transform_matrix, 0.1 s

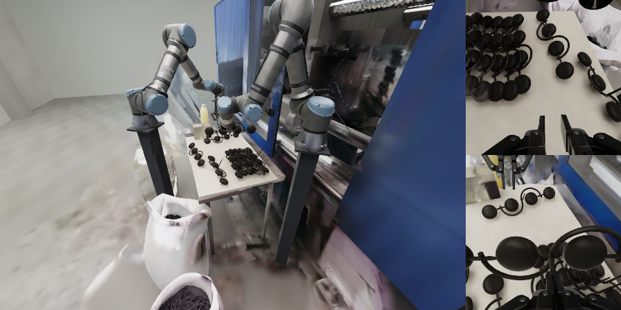R 113 -29 272, 65 10 -75, 23 -97 7, 6. L 349 126 208, -60 -15 -78, -38 92 12, 22. Camera -892 -316 745, 82 22 -53, 26 -97 0
right matrix: 0.722 0.227 0.653 0.113 0.215 -0.971 0.101 -0.029 0.657 0.068 -0.751 0.272; gripper: 0.006
left matrix: -0.700 -0.383 -0.603 0.349 -0.373 0.916 -0.149 0.126 0.610 0.121 -0.783 0.208; gripper: 0.022

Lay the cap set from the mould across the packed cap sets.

right matrix: 0.896 0.377 0.236 0.112 0.374 -0.926 0.060 -0.105 0.240 0.035 -0.970 0.262; gripper: 0.000
left matrix: -0.783 -0.587 -0.205 0.443 -0.587 0.807 -0.067 0.133 0.204 0.068 -0.977 0.156
